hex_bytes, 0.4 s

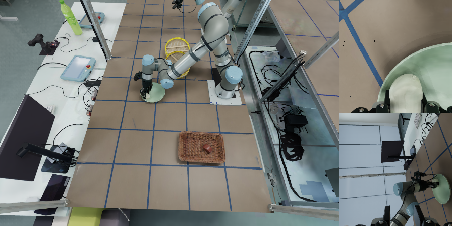R 42 592 1223, -55 21 -81, 12 98 17, 35. L -168 986 686, -14 96 -25, 49 29 82, 37. Camera 1014, 2 88 48, 100 -2 0

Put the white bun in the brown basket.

80080080080080080099A7FD7FB7FF8008008009C5
